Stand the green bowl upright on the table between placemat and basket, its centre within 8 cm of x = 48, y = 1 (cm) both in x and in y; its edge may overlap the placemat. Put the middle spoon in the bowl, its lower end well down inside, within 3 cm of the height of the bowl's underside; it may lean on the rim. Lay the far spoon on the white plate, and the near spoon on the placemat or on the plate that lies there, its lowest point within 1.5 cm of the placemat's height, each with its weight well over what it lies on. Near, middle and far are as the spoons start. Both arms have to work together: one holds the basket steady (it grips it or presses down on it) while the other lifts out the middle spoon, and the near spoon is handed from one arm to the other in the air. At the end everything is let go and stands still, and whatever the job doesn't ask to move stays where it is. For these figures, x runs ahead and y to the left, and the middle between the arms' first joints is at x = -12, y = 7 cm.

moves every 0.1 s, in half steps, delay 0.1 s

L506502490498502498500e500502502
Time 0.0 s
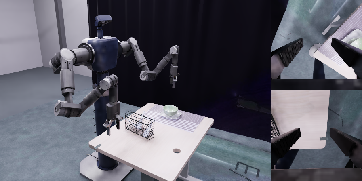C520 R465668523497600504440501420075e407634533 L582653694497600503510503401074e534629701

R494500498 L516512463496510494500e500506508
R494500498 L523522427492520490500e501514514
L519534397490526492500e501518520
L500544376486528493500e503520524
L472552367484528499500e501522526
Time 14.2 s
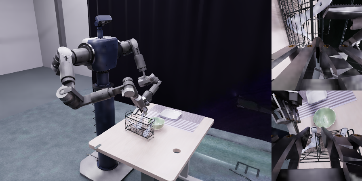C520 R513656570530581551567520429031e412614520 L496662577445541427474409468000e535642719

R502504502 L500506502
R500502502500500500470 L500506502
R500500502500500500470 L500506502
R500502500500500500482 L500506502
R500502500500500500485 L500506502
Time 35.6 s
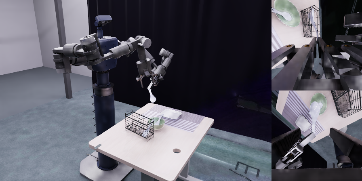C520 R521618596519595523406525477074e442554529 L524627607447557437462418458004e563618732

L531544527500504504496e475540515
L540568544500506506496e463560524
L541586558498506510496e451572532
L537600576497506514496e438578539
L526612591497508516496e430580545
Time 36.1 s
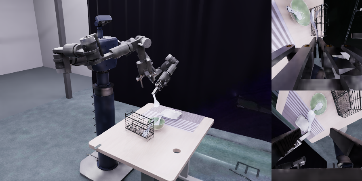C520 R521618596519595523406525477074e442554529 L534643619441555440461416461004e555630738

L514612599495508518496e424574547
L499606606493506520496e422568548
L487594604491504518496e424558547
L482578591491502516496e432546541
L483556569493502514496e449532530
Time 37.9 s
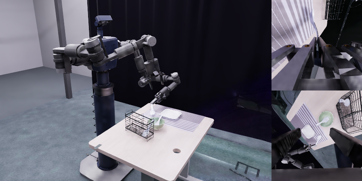C520 R539617583527596511410529467074e448557536 L533676653428536441475407473004e531651753

R563528433476492505500e547526564
R541542436477492513500e545526568
R515558443479490521500e543526572
R488572451483490527500e537526570
R464580464486488533500e533526570
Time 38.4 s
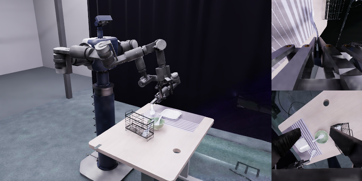C520 R550628563517598490412510454074e459563553 L533676653428536441475407473004e531651753

R443580477488486538500e529522569
R430576493492486540500e523520565
R428566503496486538500e519516559
R433554511499486532500e512512545
R447540514501490524500e507510530
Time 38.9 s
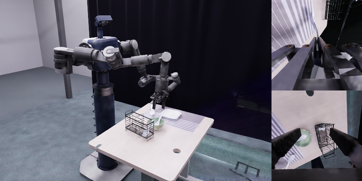C520 R533647557485597481421476443074e466568569 L533676653428536441475407473004e531651753

R470522507499494514500e505506518
R490510510e502502506
hold
hold
hold
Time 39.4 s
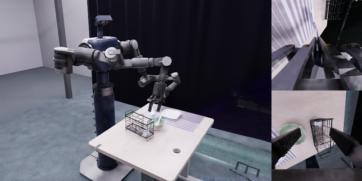C520 R527651558477595480426469440074e467570573 L533676653428536441475407473004e531651753

hold
R498510496502502500460 L500506500
R498522492502504500460 L500510500
R498528492500506500468 L500512500
R496528496500506500488 L500512502
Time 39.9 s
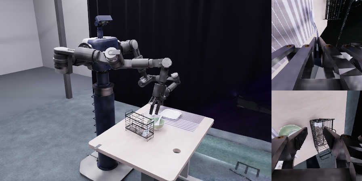C520 R527654557476595481425470441036e467570573 L533677653428536441475407473004e531651753

R496528496 L498512500502500500496
R496528494500504500500 L498512500
R496528494500506500500 L500512500
R498516496e503498512 L500508500
R498508498 L500504500
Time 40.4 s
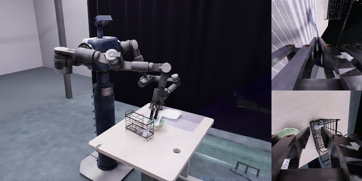C520 R527661555476595482422470445031e467572573 L533680654428537441475407473004e530651753

R498504498 L500506500
R490498492 L500506500500500500516
R485488485e482560445 L500502500502500500516
R485496477e486546461 L500502500502500500514
R486496491
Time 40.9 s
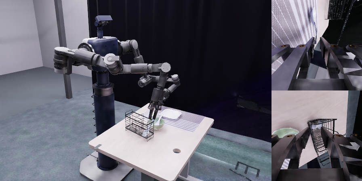C520 R525660555475595481423469444031e465577568 L533681654428537442475407473015e530651752

R481490485
R487492483
R491498486 L510500508
R493500488 L519502515
R491502486 L523504517
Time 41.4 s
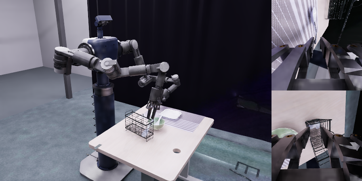C520 R522658552476595482423470444031e462582561 L533681654427537442475407473018e531651752

R491502486 L523504517
R494500492 L516502511
R498500498500500500470 L506500504
R500500500500500500470
R500500500500500500482
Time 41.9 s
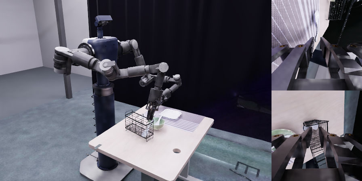C520 R521658550476595482423470444010e461584558 L537682657427537442475407473018e533649753

hold
hold
hold
R502470504 L504482502500500500532
R502440508 L508464506500500500532
R508410510 L512446509500500498522
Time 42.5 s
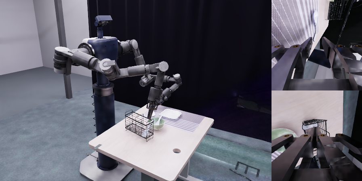C520 R520655550475595482423469445000e461581559 L537679657427536442475407472036e534649754

R509394512 L514436509500500498506
R509384514 L516434509
R509384514 L516434511
R519410519492484496500 L514444509
R531438525484470493500 L512460505
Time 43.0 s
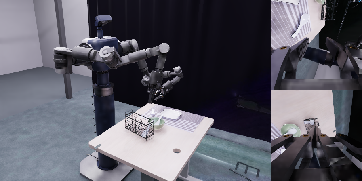C520 R521628553476595481424469443000e464566562 L540663660427537442475407472048e538646755

R533452528482466493500 L510464504
R531452527482466491500 L510462506
R531452525482466491500 L508462506
R531452523480466493500 L508464504
R531452525480466493500 L510464504
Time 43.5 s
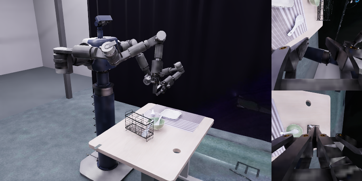C520 R529615559491592461442464428000e465562566 L542653661427537442475407472048e541644756

R531452527482466491500 L510464506
R517472515490482494500 L506478502
R504492504 L502494500
hold
hold
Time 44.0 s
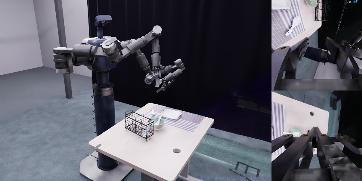C520 R534607563504587451454458422000e465560568 L543647662428537442475407473048e543642756

hold
R498512498502504502531
R496522494504508502531
R494528496504510502526
R494530496506510502507
R494528496506508502500
R494526494504508502500
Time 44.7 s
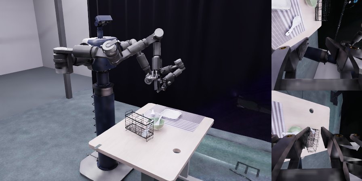C520 R533612562499589454449460424031e465562568 L543647662428537442475407473048e543642756

R494526494504510502500
R494528496506510502500
R494528496506508502500
R494528496506510502500
R494528496504510502500
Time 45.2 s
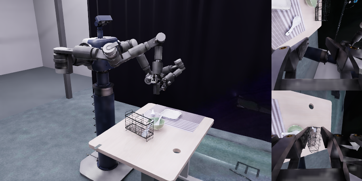C520 R532619561494591459443463427031e466565568 L543647662428537442475407473048e543642756

R494526496504508502500
R494528496506508502500
R494528494506510502500
R494528494506510504500e500500502
R494528496504510504500
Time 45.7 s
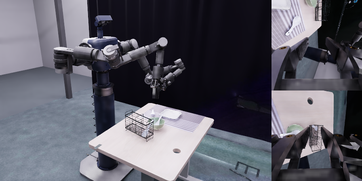C520 R530627560488592464438465430031e466567568 L543647662428537442475407473048e543642756

R492528496504510502500
R494526496506508502500
R494526494506508502500
R494526496504510502500
R494528494504510502500
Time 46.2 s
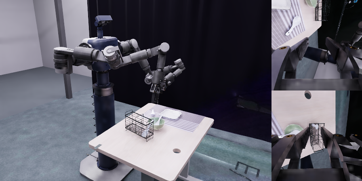C520 R529633558483594469432466435031e466568569 L543647662428537442475407473048e543642756

R492528496506510502500
R492528496506510502500
R494526496504510502500
R494526496504508502500
R494528496506508502500
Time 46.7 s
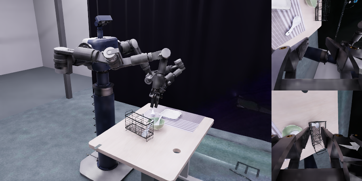C520 R528640557479594474427468440031e466569569 L543647662428537442475407473048e543642756

R494528496506510502500
R492526496506510502500
R492526496506510502500
R494526496504510502500e505484518
R496524498
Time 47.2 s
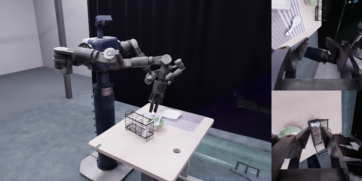C520 R526648555475595482422469445031e466569570 L544647662428537442475407473048e543642756

R500520500
R500522502
R500520502
R500518500
R500516502
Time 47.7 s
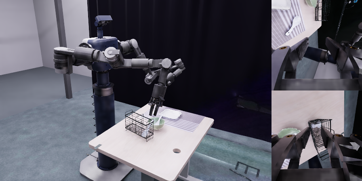C520 R526653554475595482421469447031e467569572 L544647662428537442475407473048e543642756

R500514500
R500512502e500516500
R500512502e500518500
R500514506
R500512500
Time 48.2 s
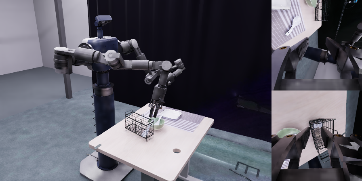C520 R526657555475595482422469446031e467571573 L544647662428537442475407473048e543642756

R500510500
R500508502
R500506500
R500504502
R500506500
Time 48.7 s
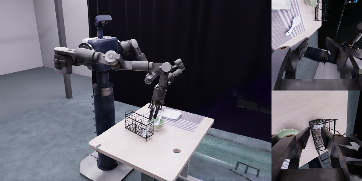C520 R526659554475595482421469446031e467571573 L544647662428537442475407473048e543642756

R500506500
R500506500
R500504502e500514500
R500504502e500516500
R502508504
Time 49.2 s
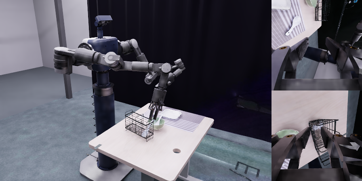C520 R526660555475595482422469446031e467572573 L544647662428537442475407473048e543642756

R500506502
R500504500
R500504500
R500506502e500514500
R500506502e500516500
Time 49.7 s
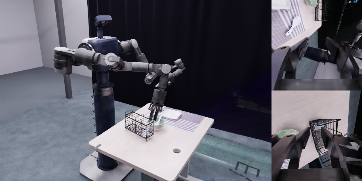C520 R526662554475595482422469446031e467573574 L544647662428537442475407473048e543642756

R500506502
hold
hold
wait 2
R496496494
R494494490
